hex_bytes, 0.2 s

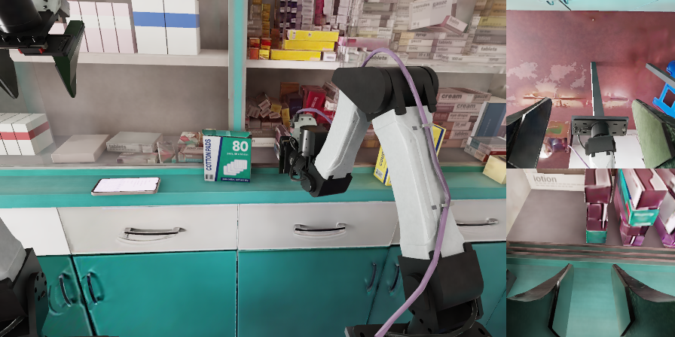R 118 359 790, -14 9 99, 99 -1 14, 40. L -341 113 504, -2 89 45, 100 -2 8, 87. Camera 406, 2 44 90, 100 -3 0

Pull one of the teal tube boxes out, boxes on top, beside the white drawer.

7FC7F87F780780E8048B2800800800800800800000
